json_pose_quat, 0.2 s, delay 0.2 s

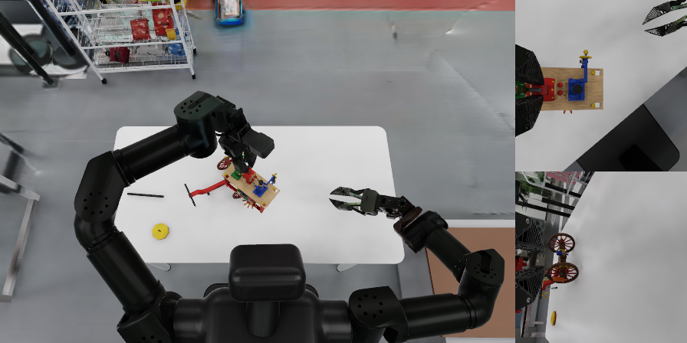R 412 -253 152, 29 82 -49, -96 25 -15, 17. L 428 45 387, -17 -19 -97, -79 62 1, 12. Camera 29 1 1346, 37 1 -93, 1 -100 -1
{"right": {"position": [0.412, -0.253, 0.152], "rotation": [0.435, -0.557, 0.661, 0.252], "gripper": 0.017}, "left": {"position": [0.428, 0.045, 0.387], "rotation": [0.117, 0.435, -0.891, 0.050], "gripper": 0.012}}

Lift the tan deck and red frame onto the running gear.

{"left": {"position": [0.451, 0.067, 0.399], "rotation": [0.105, 0.566, -0.815, 0.073], "gripper": 0.000}}
